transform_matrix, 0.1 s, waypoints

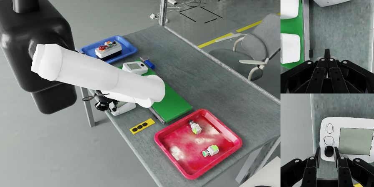R 218 -44 40, 23 14 -96, 97 2 24, 30. L 256 152 75, 54 -33 -77, -82 -3 -57, 0. Camera -60 -775 870, 37 62 -69, 86 -52 0
right matrix: -0.050 0.972 0.231 0.218 0.990 0.018 0.139 -0.044 0.131 0.236 -0.963 0.040; gripper: 0.030
left matrix: -0.165 -0.822 0.544 0.256 -0.945 -0.027 -0.327 0.152 0.284 -0.568 -0.772 0.075; gripper: 0.000

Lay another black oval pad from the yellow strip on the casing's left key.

right matrix: -0.195 0.961 0.197 0.225 0.974 0.167 0.151 -0.053 0.112 0.221 -0.969 0.052; gripper: 0.035
left matrix: -0.166 -0.822 0.545 0.256 -0.945 -0.026 -0.327 0.152 0.283 -0.569 -0.772 0.074
